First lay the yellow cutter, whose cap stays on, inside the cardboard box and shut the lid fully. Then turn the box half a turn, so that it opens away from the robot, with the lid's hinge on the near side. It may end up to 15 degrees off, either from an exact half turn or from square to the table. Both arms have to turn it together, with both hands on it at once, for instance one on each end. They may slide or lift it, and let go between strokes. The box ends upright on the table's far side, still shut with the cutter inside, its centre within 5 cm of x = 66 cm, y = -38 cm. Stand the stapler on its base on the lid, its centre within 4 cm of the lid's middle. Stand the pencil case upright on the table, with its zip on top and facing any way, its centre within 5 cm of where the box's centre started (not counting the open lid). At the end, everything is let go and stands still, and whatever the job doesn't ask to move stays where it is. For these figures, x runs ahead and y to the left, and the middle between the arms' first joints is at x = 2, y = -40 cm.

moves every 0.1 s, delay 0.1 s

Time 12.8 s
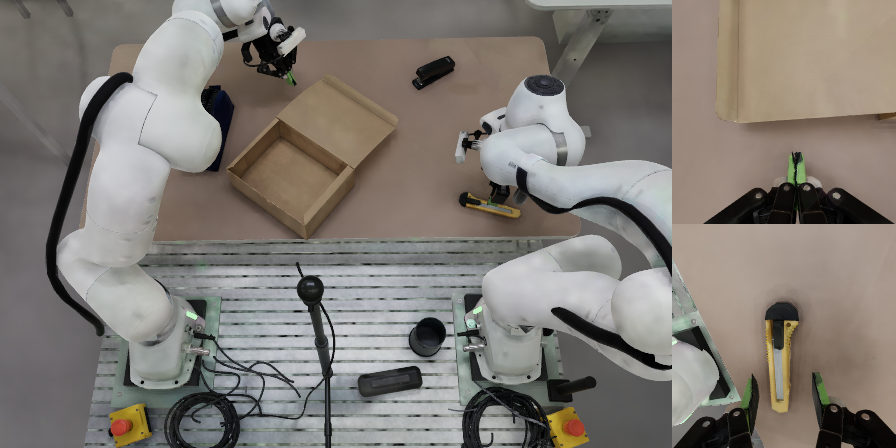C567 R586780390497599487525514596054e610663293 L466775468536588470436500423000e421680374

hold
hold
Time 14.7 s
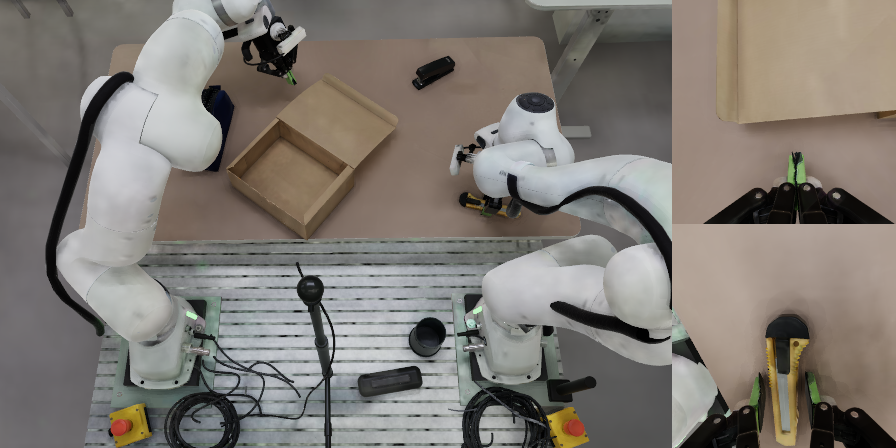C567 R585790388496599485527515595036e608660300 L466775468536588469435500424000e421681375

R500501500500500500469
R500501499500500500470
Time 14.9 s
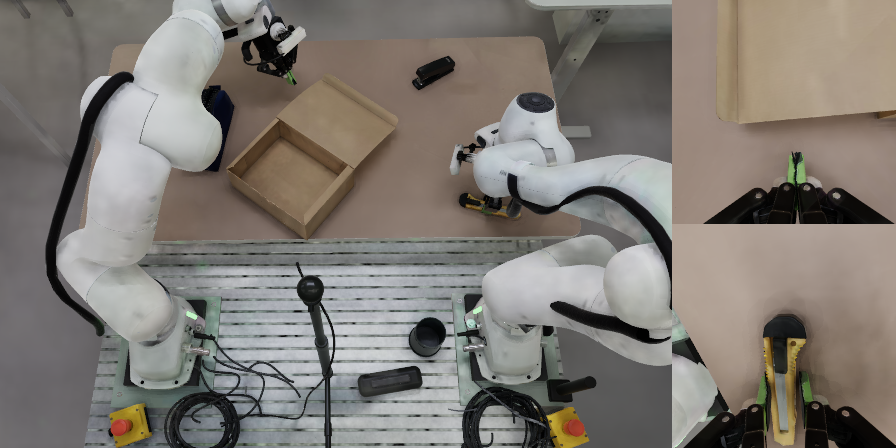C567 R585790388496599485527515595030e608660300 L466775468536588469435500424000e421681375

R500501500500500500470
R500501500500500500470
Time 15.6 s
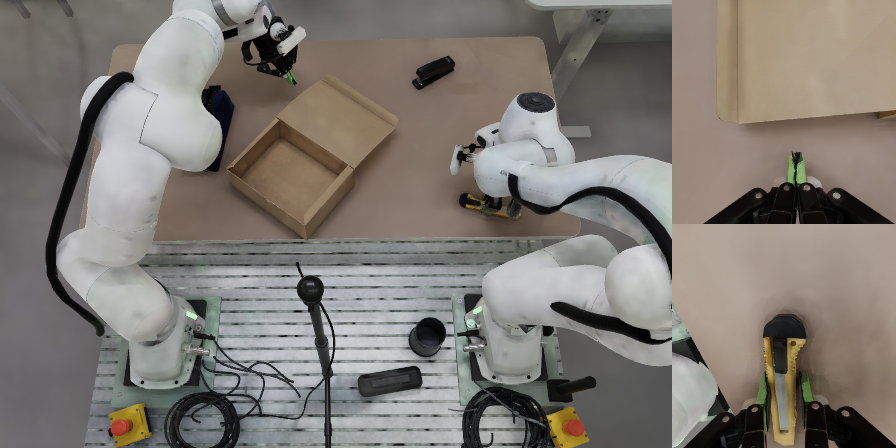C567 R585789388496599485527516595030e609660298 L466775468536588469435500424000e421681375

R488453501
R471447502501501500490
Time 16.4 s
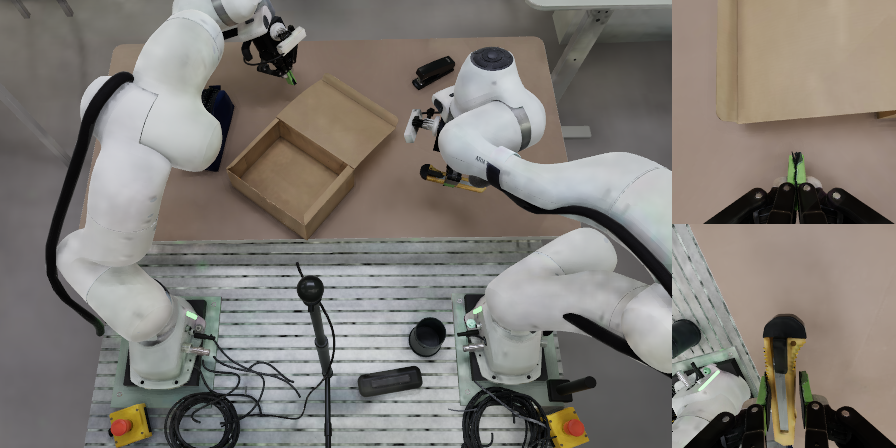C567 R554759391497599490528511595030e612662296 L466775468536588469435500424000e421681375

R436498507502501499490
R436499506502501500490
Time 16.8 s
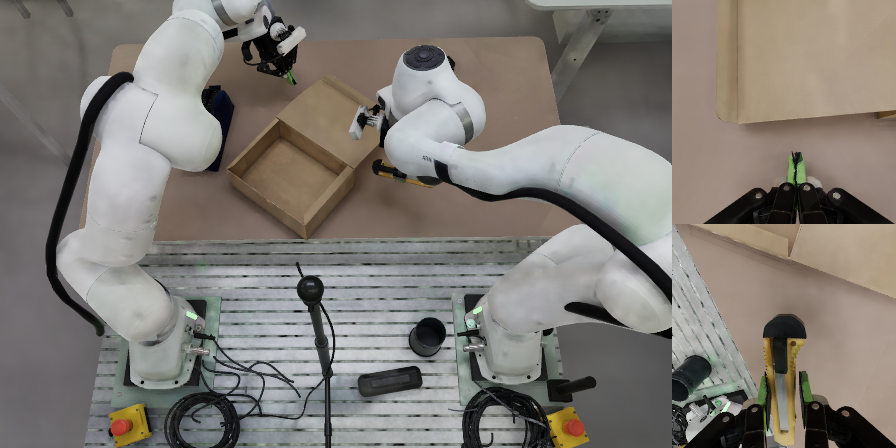C567 R528758394498600493529507595030e601656310 L466775468536588469435500424000e421681375

R435500506502501499490
R435499506
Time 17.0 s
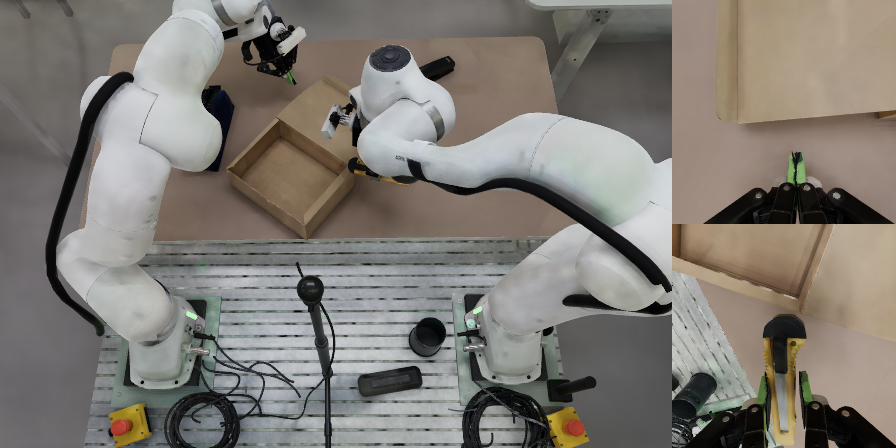C567 R514759395499600494530506595030e594655318 L466775468536588469435500424000e421681375

R436498506503500499490
R436498506
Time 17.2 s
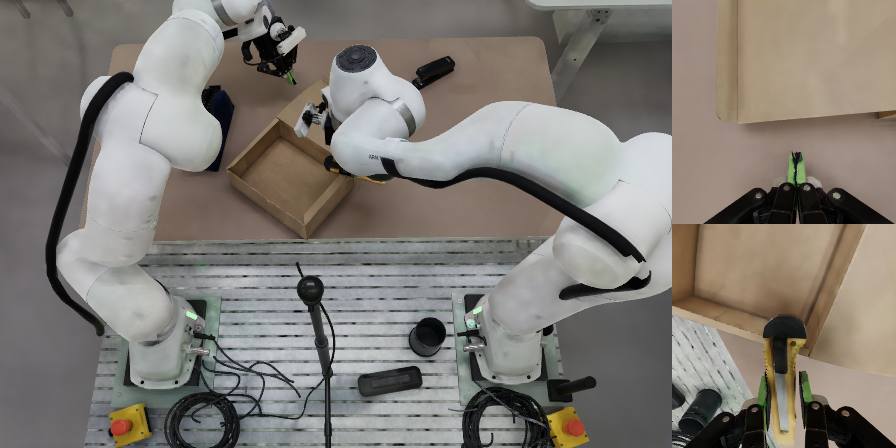C567 R501759397499600496530504595030e587654325 L466775468536588469435500424000e421681375

R436499507502501500490
R441499507502501499490
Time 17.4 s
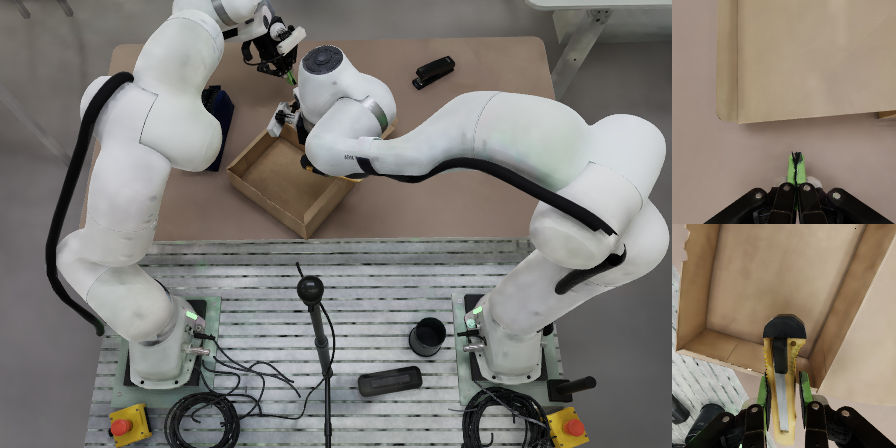C567 R487759398499600498530502595030e580656332 L466775468536588469435500424000e421681375

R447499506
R463497502
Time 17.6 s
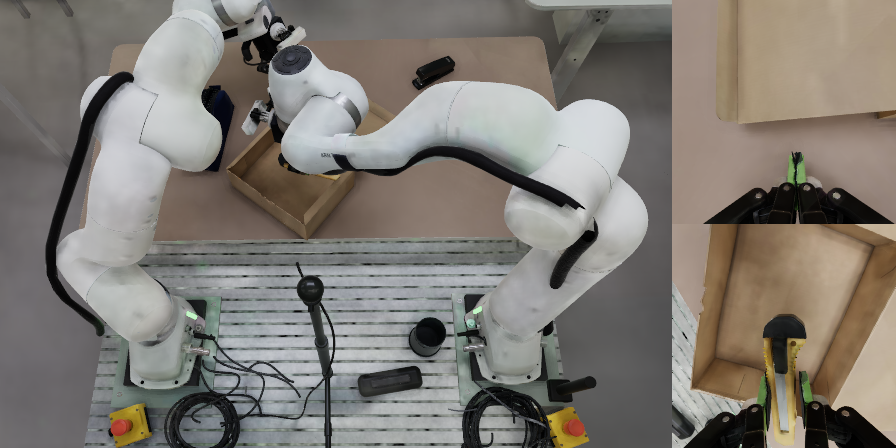C567 R476760400500600499531501595030e573658339 L466775468536588469435500424000e421681375

R476497502501501500490
R492497502
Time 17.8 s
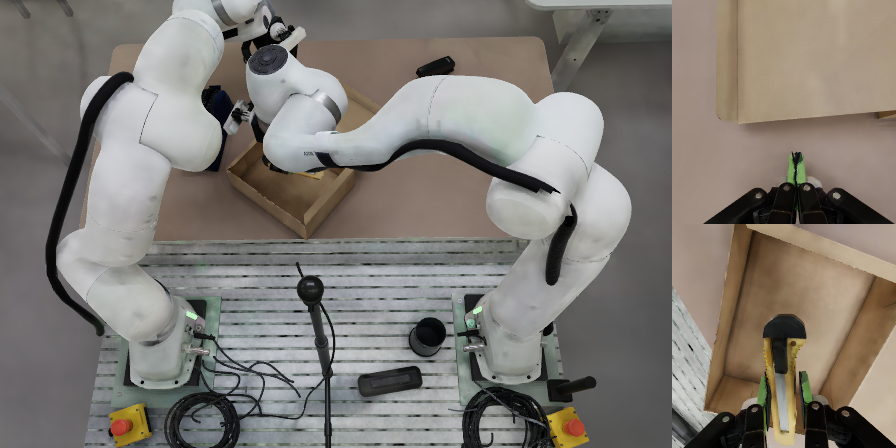C567 R469760401501600499531500595030e568660343 L466775468536588469435500424000e421681375

R496498499
hold
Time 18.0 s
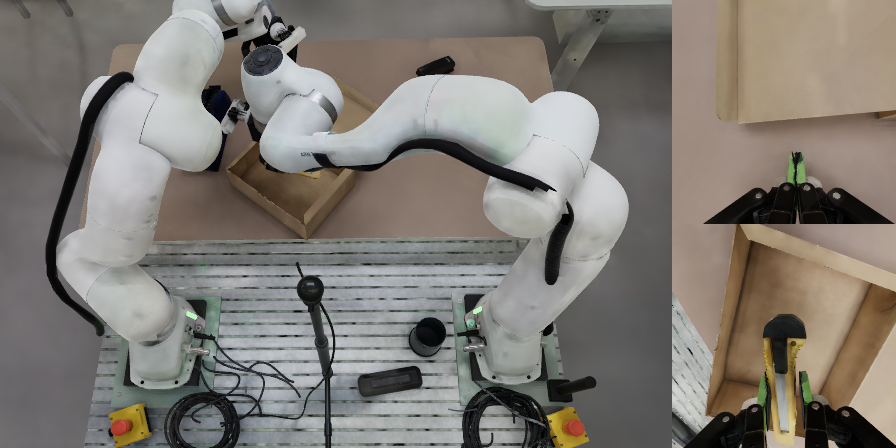C567 R467759401501600500532499595030e567661344 L466775468536588469435500424000e421681375

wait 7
R500506501 L501501499
R500512501 L502503498
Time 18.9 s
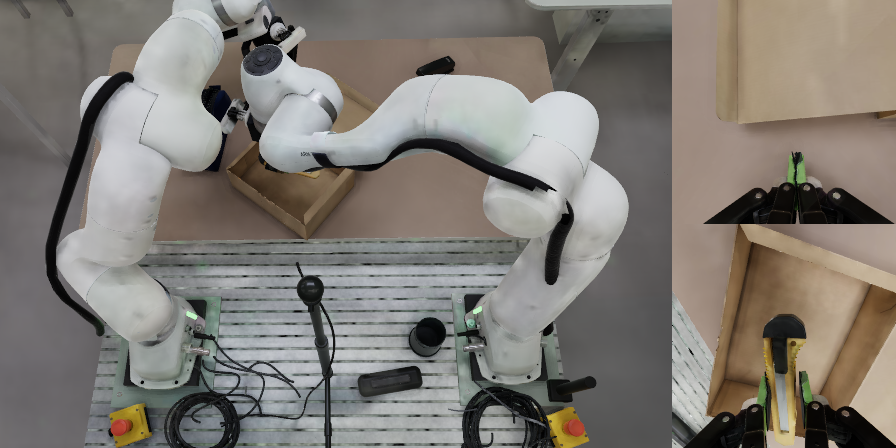C567 R467759401501600500532500595030e567661344 L466775468536588469435500424000e421681375

R499528501 L504508496
R498539502 L506512495
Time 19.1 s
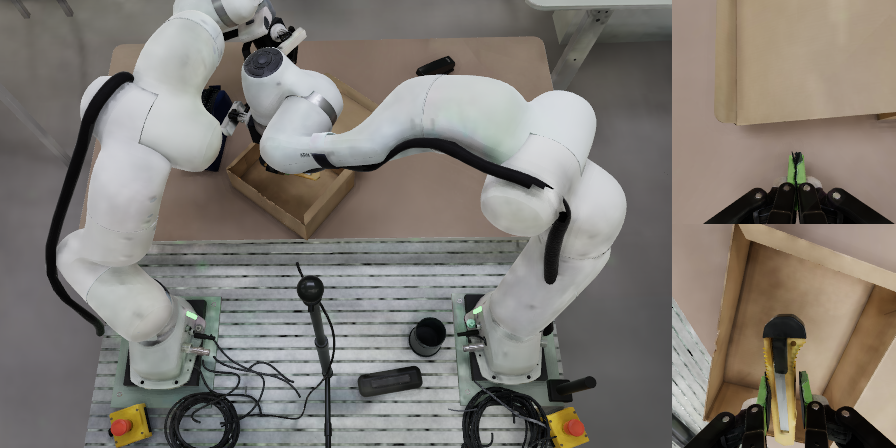C567 R467763401501600500532500595030e566661345 L467775467536588469435499424000e421681374

R498548501 L507516494
R499549501 L508516494
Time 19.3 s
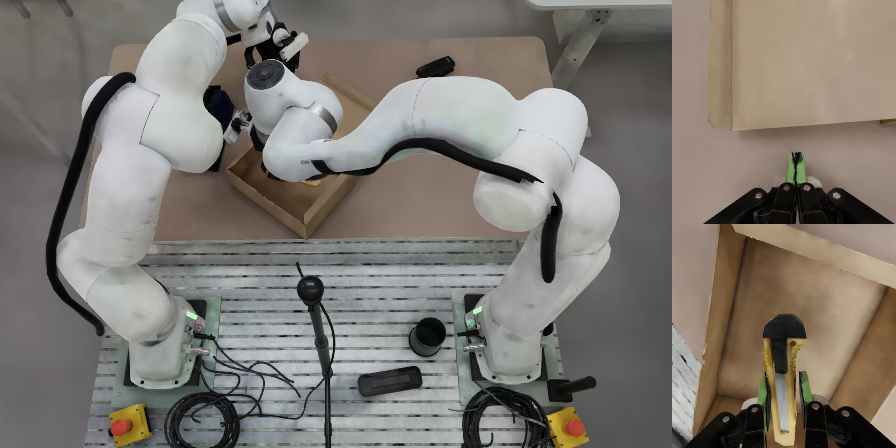C567 R467772401501600500532500595030e564663348 L468778466535588469435499424000e422681374

R500537501 L508516495
R500526501 L508515495
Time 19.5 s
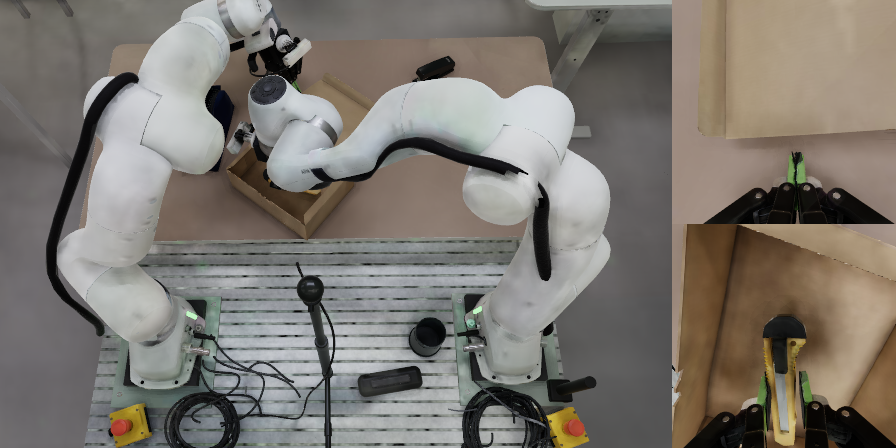C567 R467782401501600499532500595030e561665351 L469782464535588469435499424000e423681374

R500514501 L508513496
R500511500 L507511496
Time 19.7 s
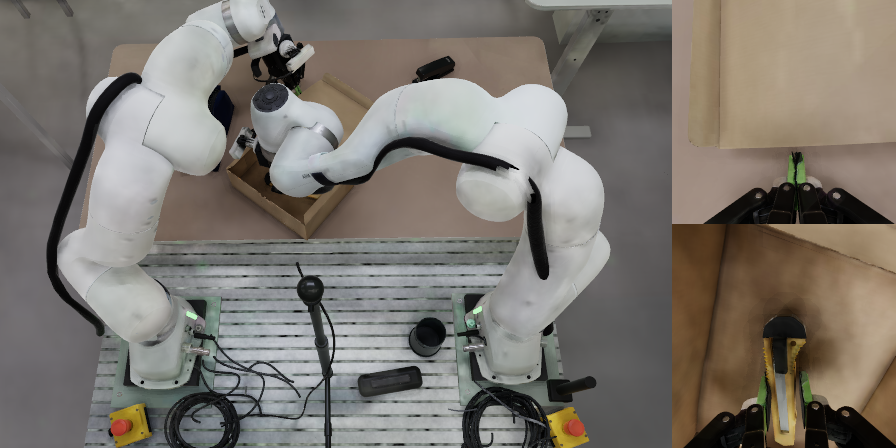C567 R467787401501600500532500595030e560666352 L471784463535588469435499424000e423681374

R500508501 L506508497
R500505501 L506507497
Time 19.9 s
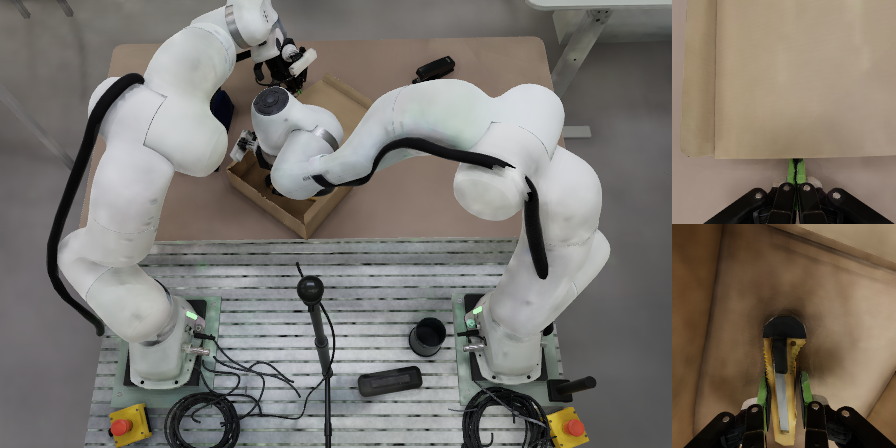C567 R467788401501600500532500595030e559667353 L472786462535588469435499424000e424682373

R500505501 L505506498
R500506501 L504505498
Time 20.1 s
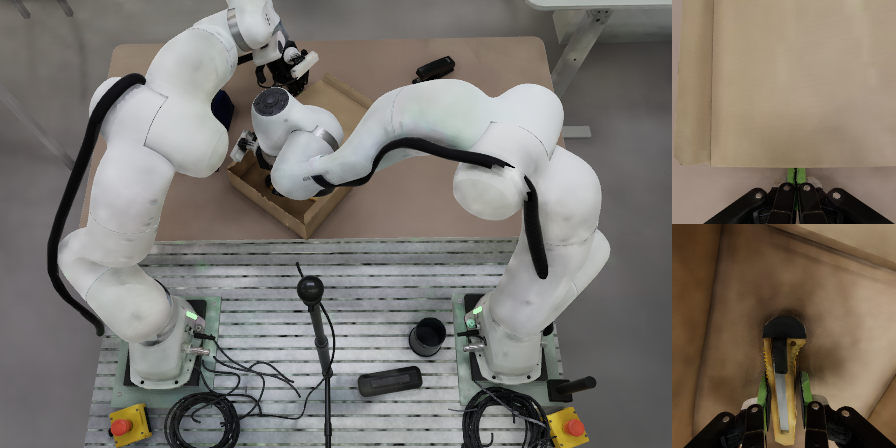C567 R467789401501600500532500595030e559667353 L473788461535588469435499424000e424682373

R500508501 L503497500
R500509501 L502488502
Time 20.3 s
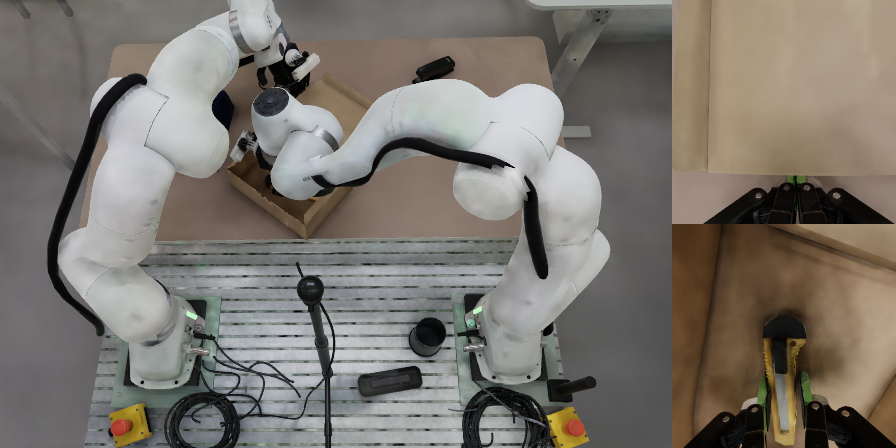C567 R467789401501600500532500595030e559667353 L473788461535588469435499424000e424681373

R500510501 L502475502
R500511501 L500467501
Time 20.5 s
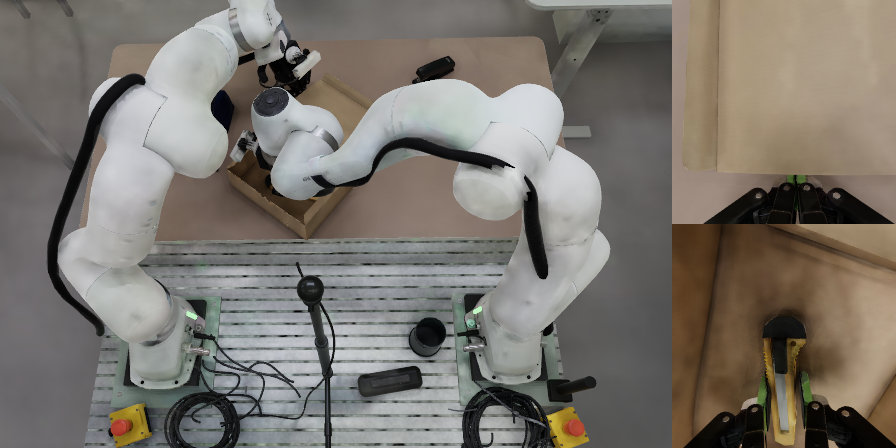C567 R467789401501600500532500595030e559667353 L474785461536588470435500424000e424681372

R500511501 L501462501
R500511501 L502461501
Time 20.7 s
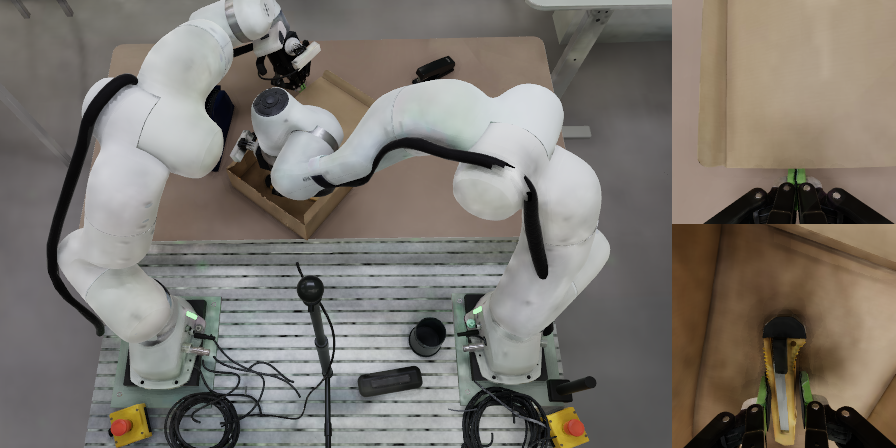C567 R467789401501600500532500595030e559667353 L474777462536588470435500424000e422679371

R500511501 L503458499
R500511501 L504455497
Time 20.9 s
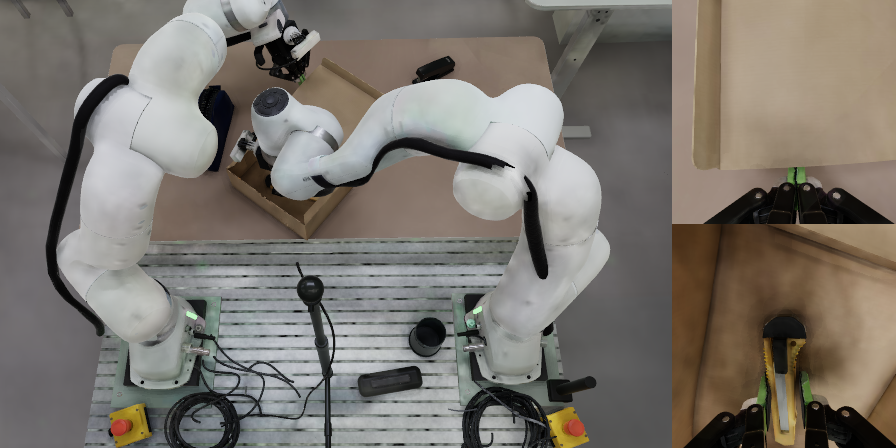C567 R467789401501600500532500595030e559667353 L475769462536588470435500424000e421677370

R500511501 L501454491
R500511501 L497456487
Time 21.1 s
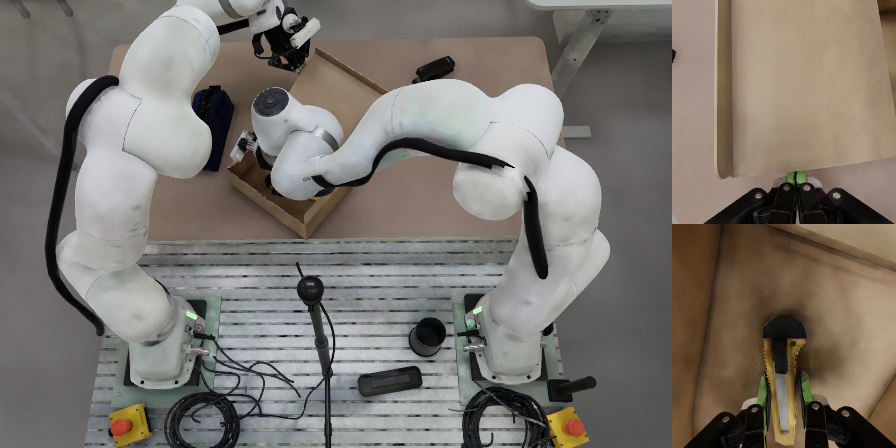C567 R467789401501600500532500595030e559667353 L475759461536588470435500424000e418674368

R500508501500499500520 L495464487
R500505501500499500520 L496471488
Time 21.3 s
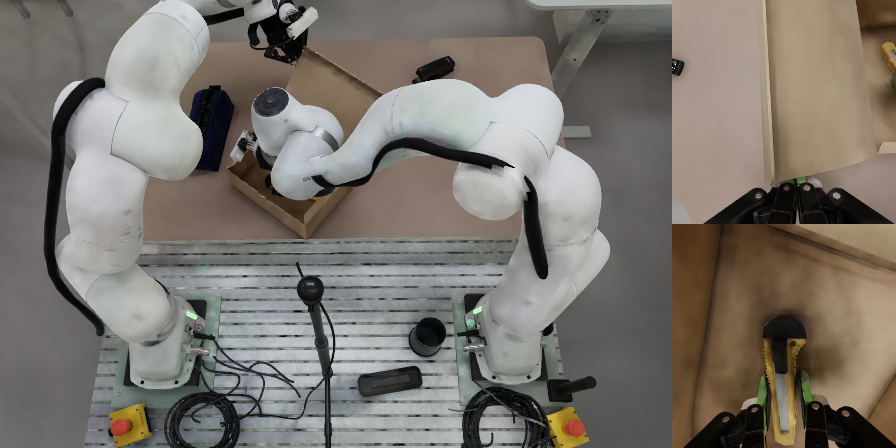C567 R467789401501600500532500595030e559667353 L474750459536588470435500424000e416671365

R500493501500499500520 L496483490
R500477501500500500514 L495488490500499501500
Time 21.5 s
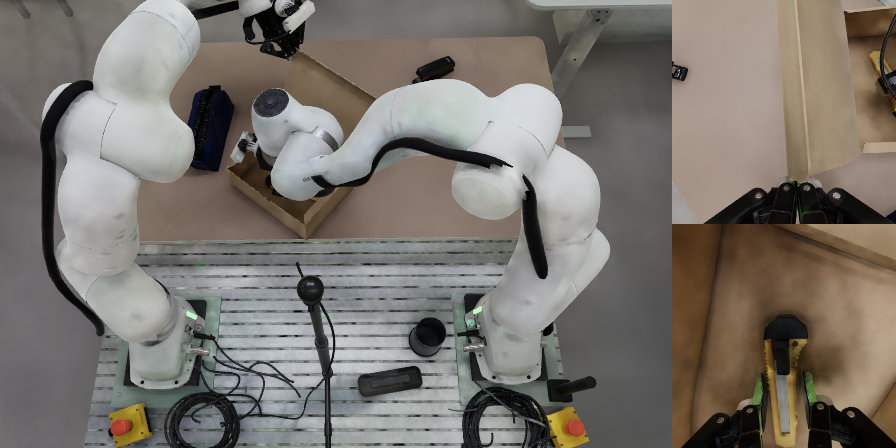C567 R466790401501600500531500595041e559667353 L473744456536588470435500424000e414669363

R501451499500500500505 L493490490
R502440498 L494489489501498501500
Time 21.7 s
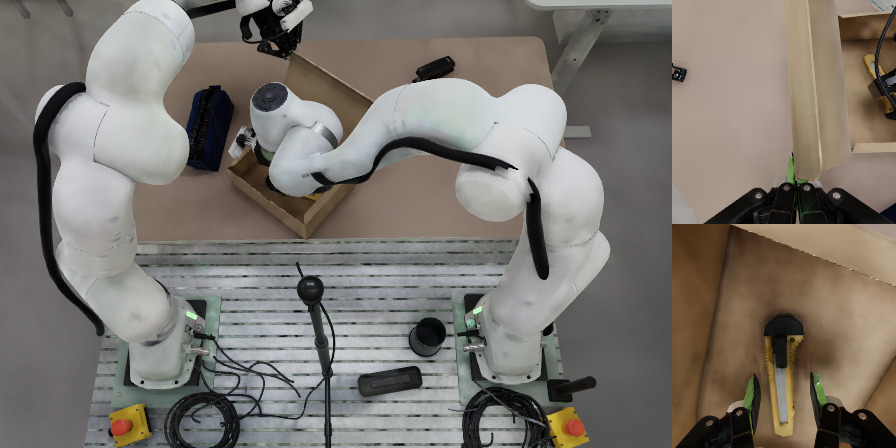C567 R466783402500600500531500595050e561665351 L472742455535589470436500423000e412667361

R509437495500497500500 L494489489
R516441491500495500500 L495490489501498501500
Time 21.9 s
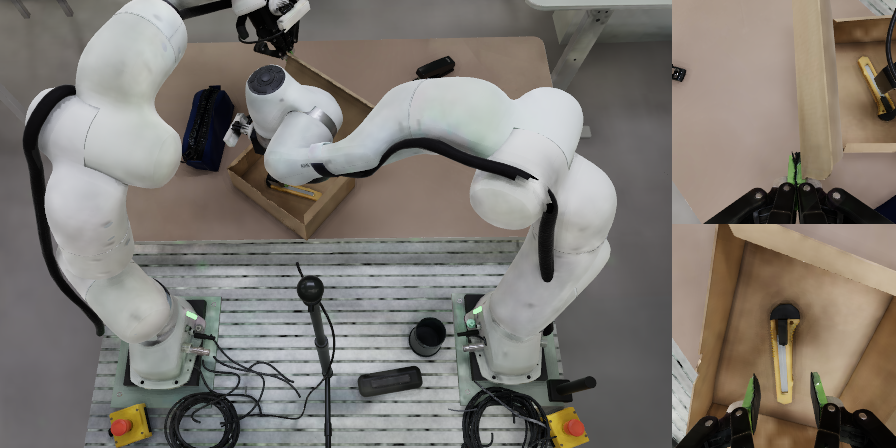C567 R467769401500600500530500595051e565662347 L470739452535589471437500423000e410665358

R536463479500488501500 L494491489501498502500
R551481470500481502500 L494492488
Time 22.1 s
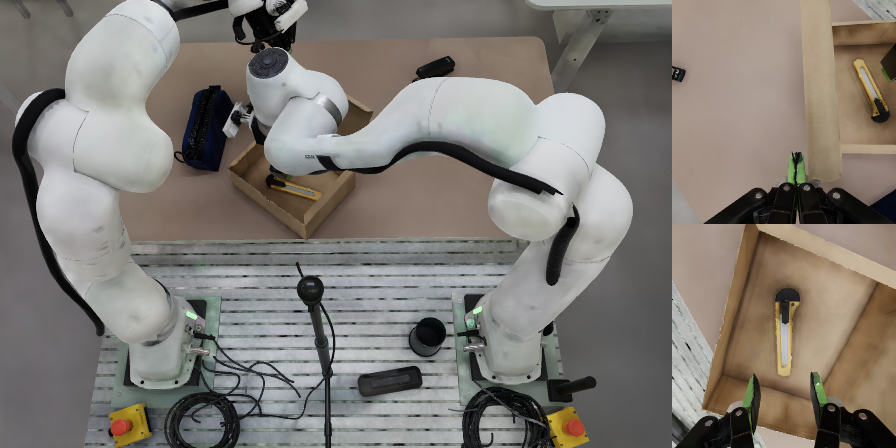C567 R471758399500600500525500597051e571659340 L469737450535589472438500422000e408664355

R561496466500480502500 L495493486500498501500
R558496467500480503500 L495494487
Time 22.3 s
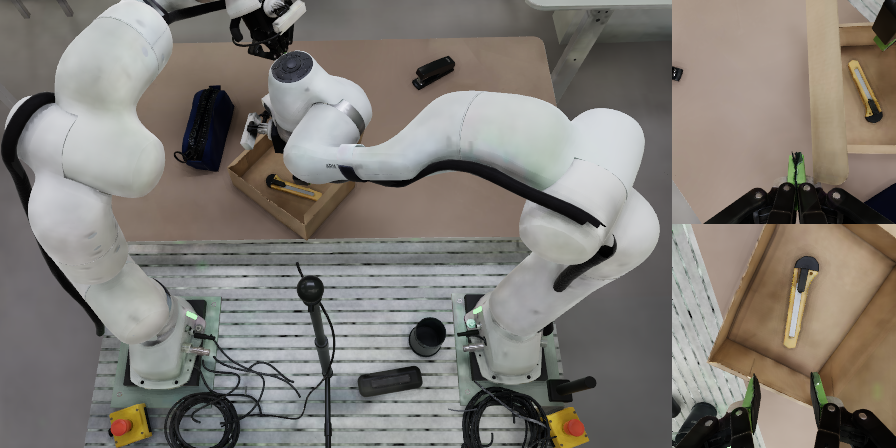C567 R482755391499600500510500600051e580656330 L468735448534590473439499421000e406662353

R557495468500479503500 L495494486501498501500
R558496468500479503500 L495494486
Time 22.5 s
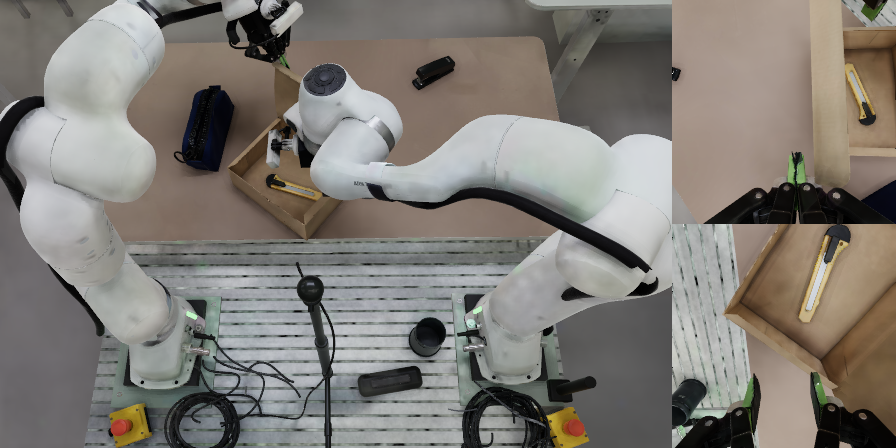C567 R494754384498600500494500600051e590655319 L467734445534590473440499420000e403661350

R562497481499476503537 L493496479501491501500
R564498493498473503537 L492500473501484501500
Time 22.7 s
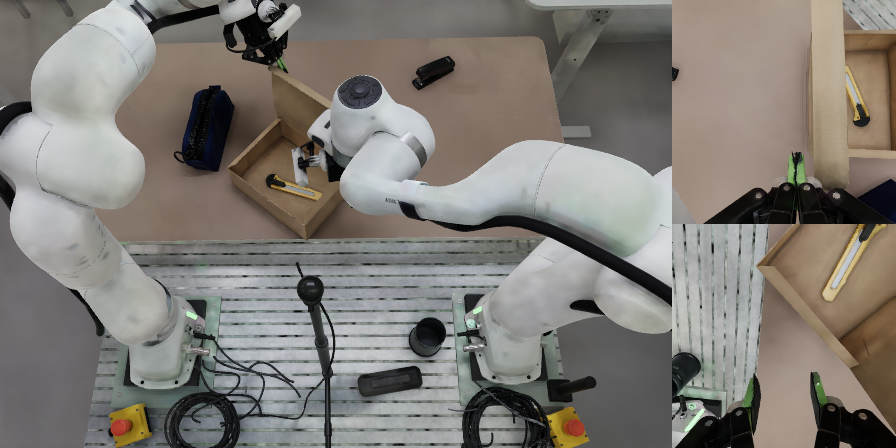C567 R506752378496600500477499597052e601656309 L465732442534591475442499418000e399659346

R557501522497473504534 L489504460502477501500
R549504538498474503525 L486506452501471501500
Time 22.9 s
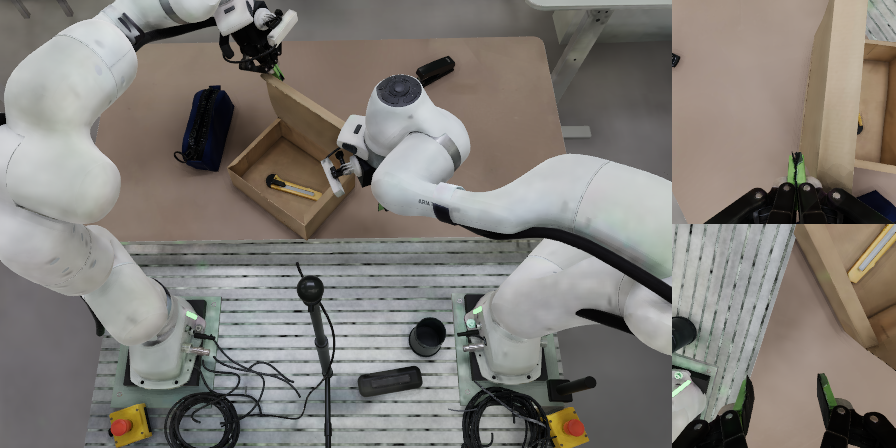C567 R519752378494600497458500591068e610659303 L463732436536591480455499411000e392657338

R534506546498479502515 L484515451501469501500
R524506543499483501506 L483523453501470501500
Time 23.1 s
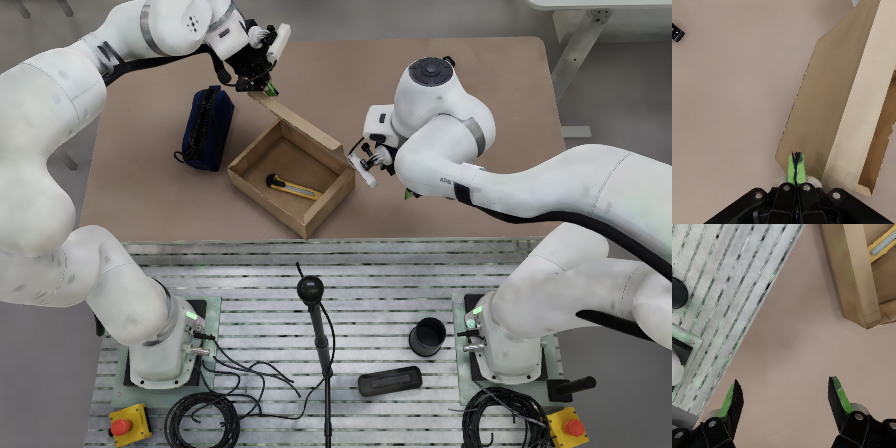C567 R529753387493600495442500581085e613659304 L460734425539591489476499403000e380656326

R500503528499490501500 L486532459501470501500
R486505517499497501500 L489534462501469501500
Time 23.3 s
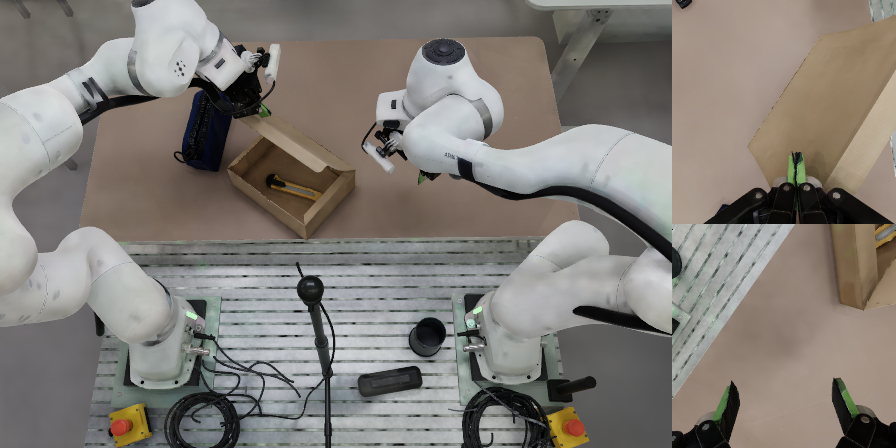C567 R533754395492599493434500575088e611658309 L456739416540592498499499400000e371658314

R472506513498498502500 L492539465500469502500
R471507517498497502500 L494542468500469502500
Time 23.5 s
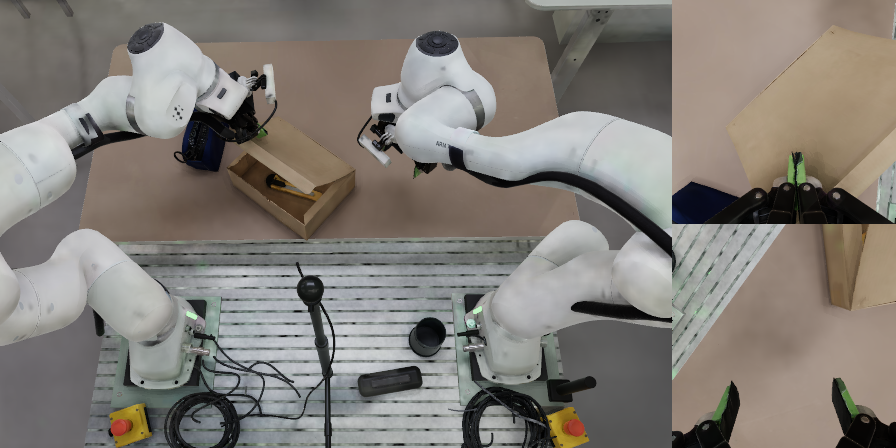C567 R529755398492599492432500574087e607656314 L454746408538592508522499402000e368661304

R469507521497496503500 L498541476500472502500
R467507521497497503500 L500539482500475501500
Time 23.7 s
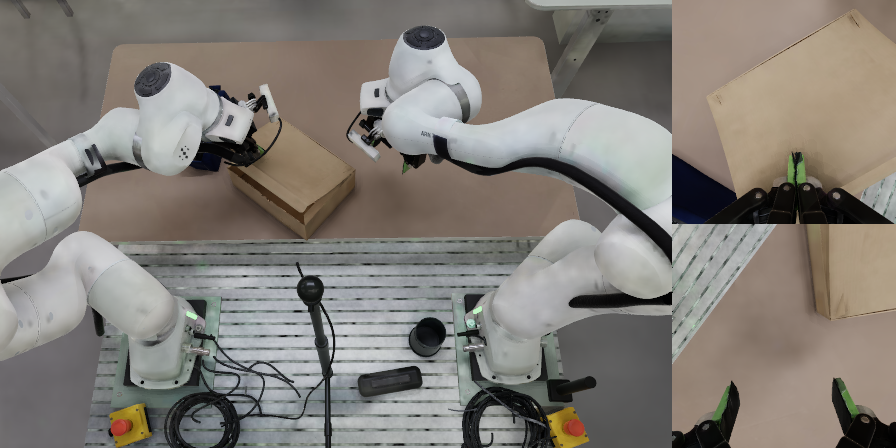C567 R523756402490599490430500572087e602655320 L453755402534593516543499410000e368663296

R467508521497497503500 L501529491500485500500
R467508521498496502500 L501523497500494500500
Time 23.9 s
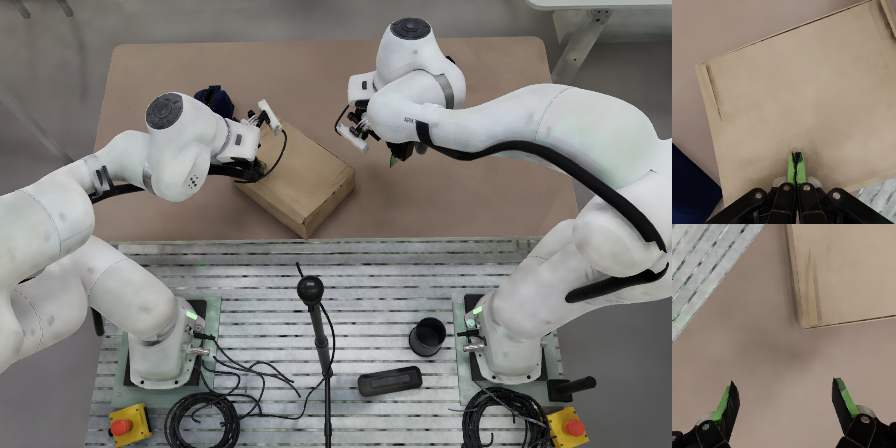C567 R516758407488599488429500570087e596654326 L452763398530593521557500418000e370664293

R467507521498496502500 L502516501
R467507521497497502500 L503515501
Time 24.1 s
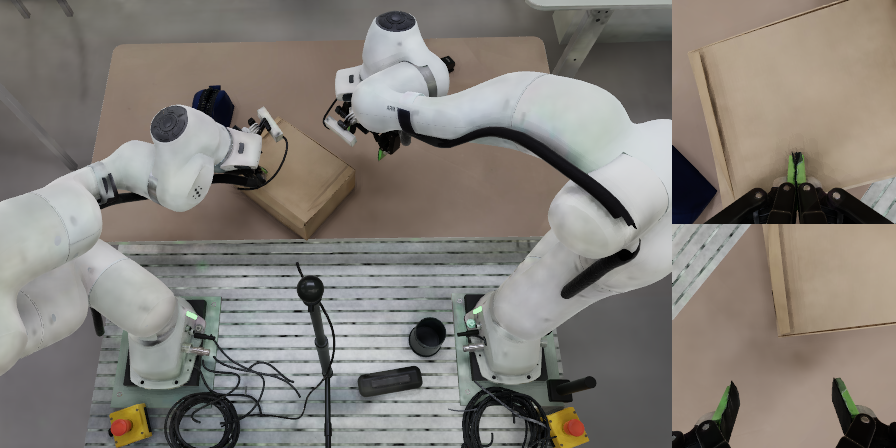C567 R509760412487598487427500568087e589655332 L452767398530593522559500420000e371663294

R467507521497497502500 L502502499499498500540
R468507521497496502500 L500494495498496501540
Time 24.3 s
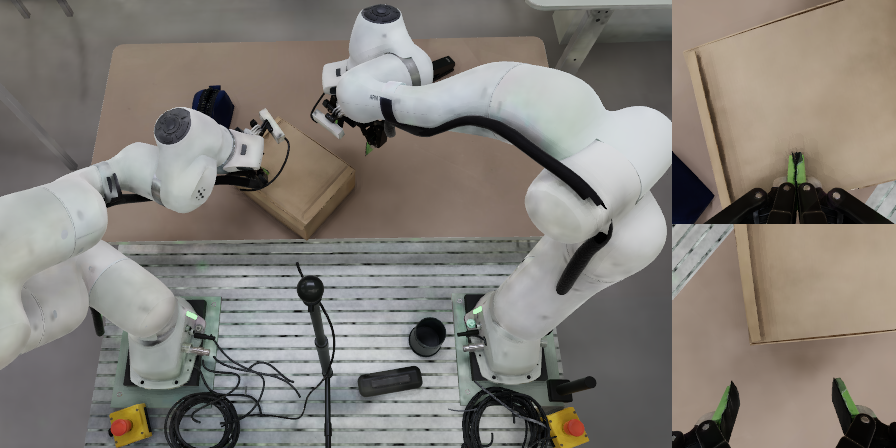C567 R502761416486598485425500567087e583656338 L453769398530593523560500420002e373662296

R469506519497497502500 L496487481495491505540
R472505518497497502500 L492481471493487507540
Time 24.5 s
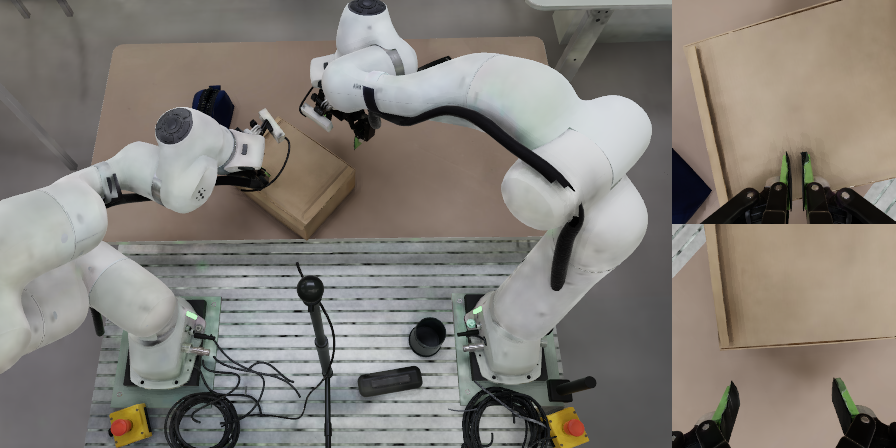C567 R496763421485597482424500565087e576658344 L452768396527594522563499423016e372663293

R478504515498497501500 L488489462493487508540
R483503511 L488501459493488506540
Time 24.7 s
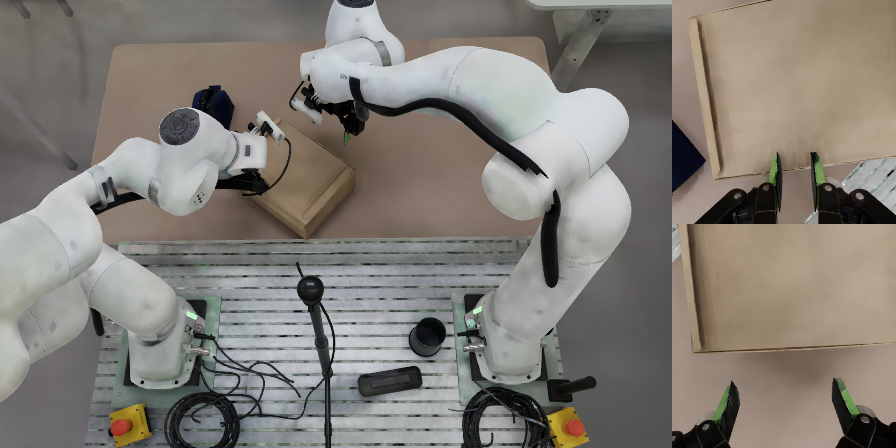C567 R490764425484597480422500563087e571661348 L450764390520596520571500429033e371668285

R489502507499499501500 L492507470495491504540
R492501505 L497503481496495502540e499511485
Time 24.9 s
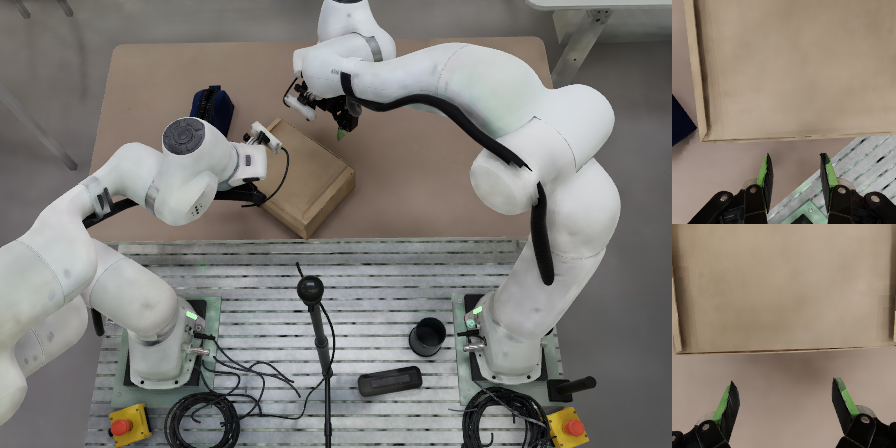C567 R487765427484597480422500562087e569662351 L447765382514598517576501435050e369672279

R497501503 L501500492498497500533e504504493
L501500497499499500525
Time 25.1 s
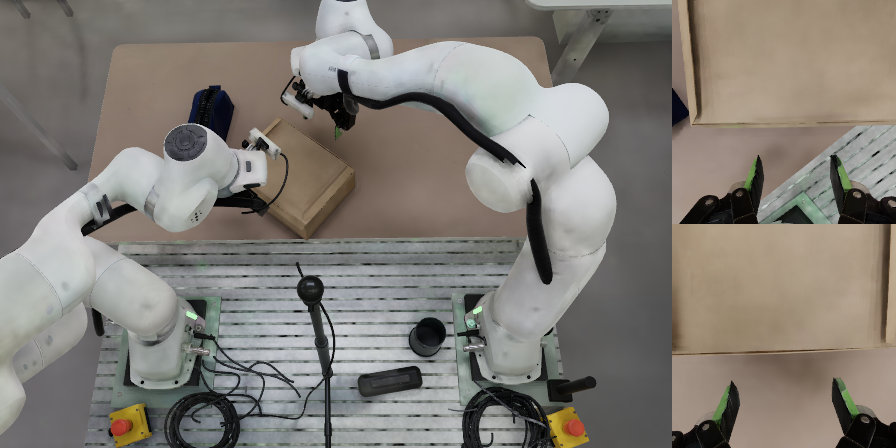C567 R486765428483596479422500562087e568663352 L446766379512598516578500438068e368674276

L501499499500500499516
L501500499499500499507
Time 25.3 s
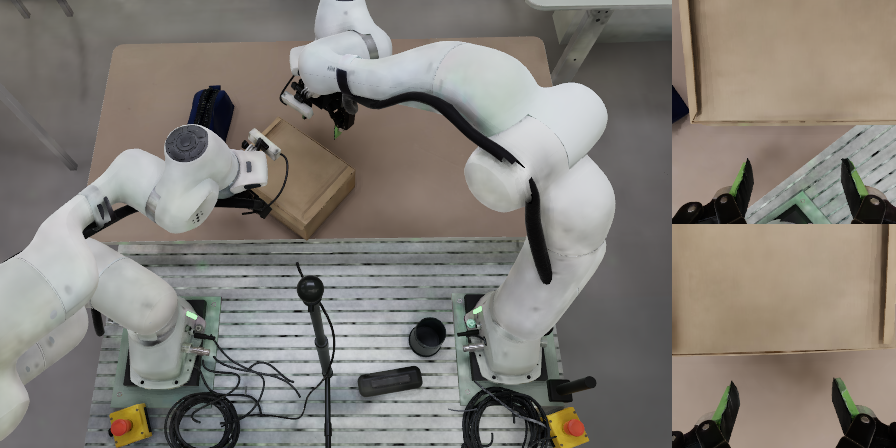C567 R485765428484596479422500562087e567663352 L446765379512598516579501438085e369675275

hold
L502499499
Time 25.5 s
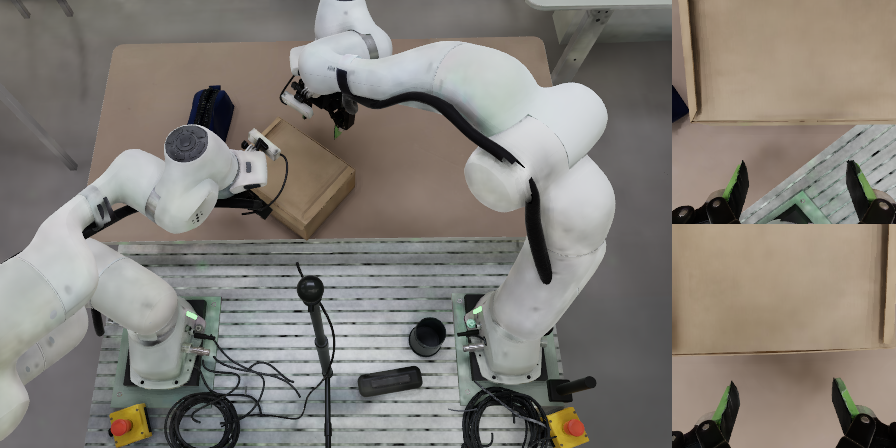C567 R485765428484596479422500562087e567663352 L446766379512598516579500438088e369675275

L502499499
hold
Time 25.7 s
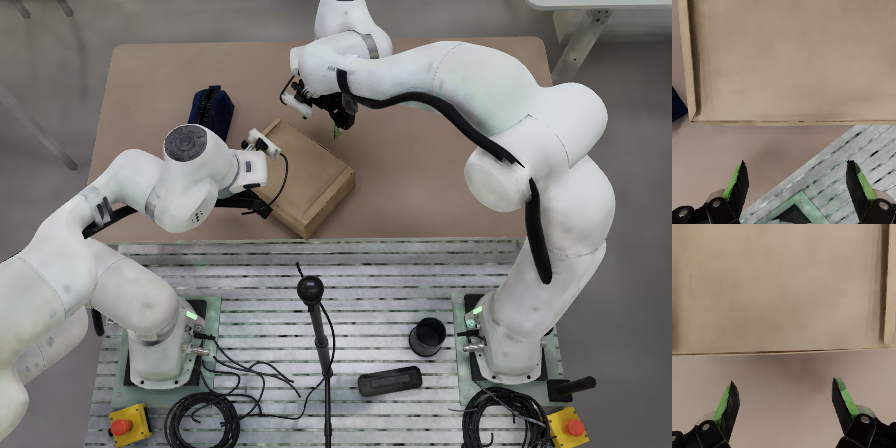C567 R485765428484596479422500562087e567663352 L447765379512598516579500438088e369675275

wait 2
R501505499498500502500 L500506500499500501500
R501510499496500503500 L500512499498501502500
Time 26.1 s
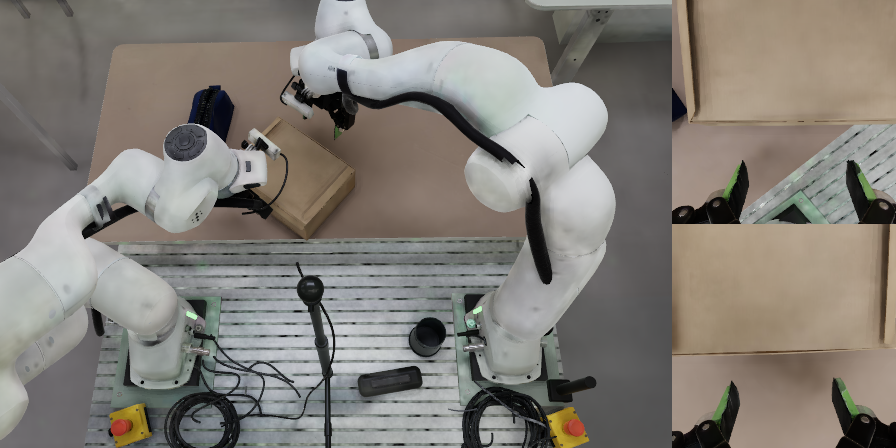C567 R486766427483596479422500562087e567663352 L447766379512598515579500438088e369674276

R501524499491500507500 L501527500496501504500
R499534498487501510500 L502537501494501505500
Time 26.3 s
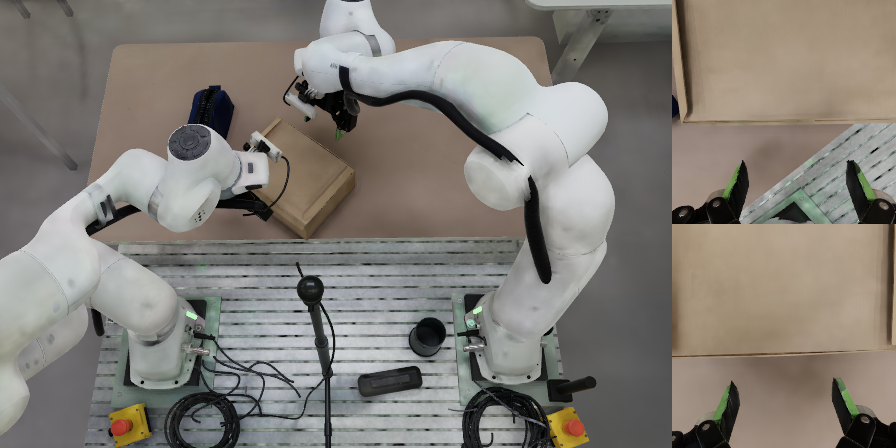C567 R486768427480595475422500562087e567664354 L446769378510599512578500437088e371672279

R498540495489501508500 L506541506496500503500
R494538492494500505500 L509537512
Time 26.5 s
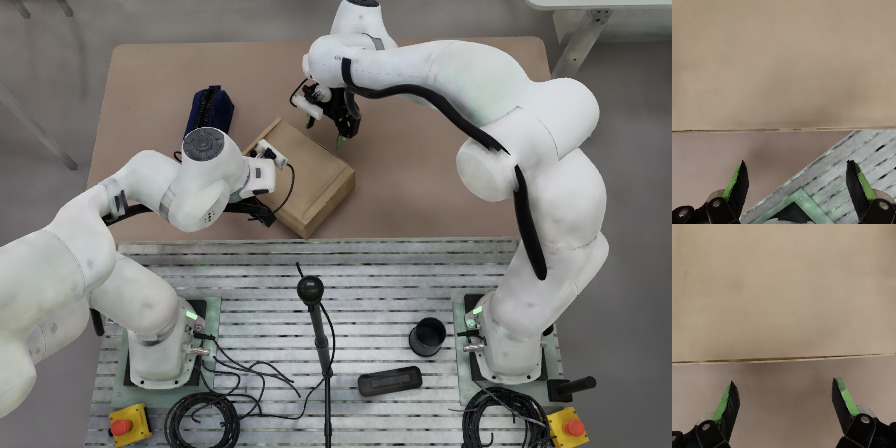C567 R487777426473590466422500563087e565666358 L447778378507599508578500437088e376666286

R487522487499500501500 L509521513503500498500
R489511489502500499500 L508509512503500498500
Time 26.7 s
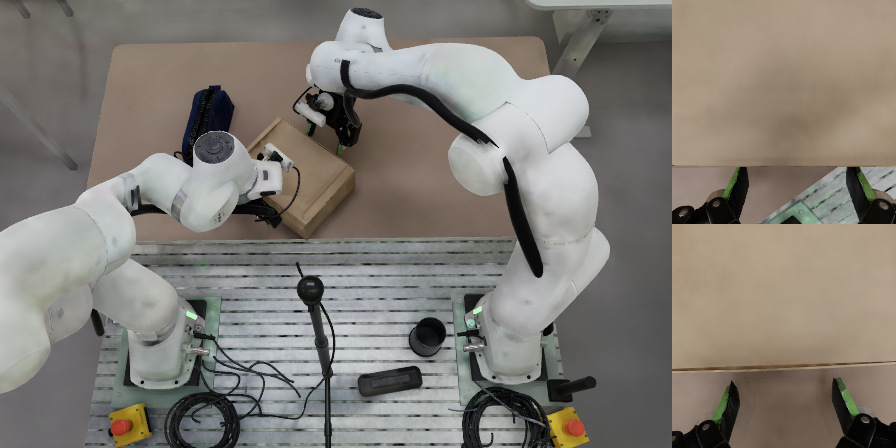C567 R485784424471588463422501563087e563668360 L449784380507599508578499437088e381662293

R493501493503500499500 L506499510504500498500
R495500493502500499500 L505500507503500498500
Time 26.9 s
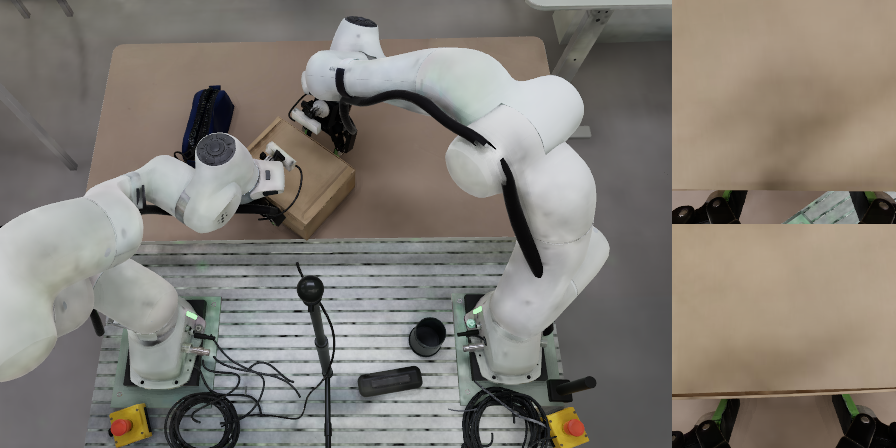C567 R483785422471589464422500563087e563669360 L451785382509599510578500437088e383660296

R500501495501503499500 L503500509503503498500
R502501495500505499500 L501500510502505499500
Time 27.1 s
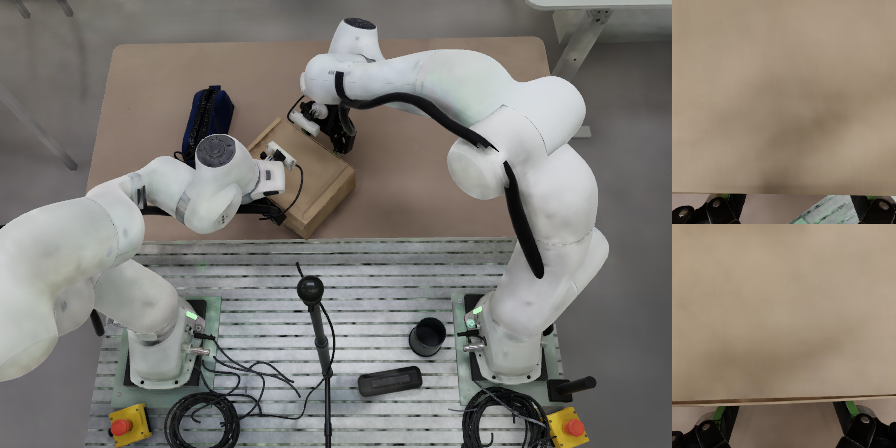C567 R483785422471590466423499563088e563668359 L451786383510599512577500437088e384660297

R506500495501511499500 L499499517502511498500
R510500495501516498500 L497498523504517497500
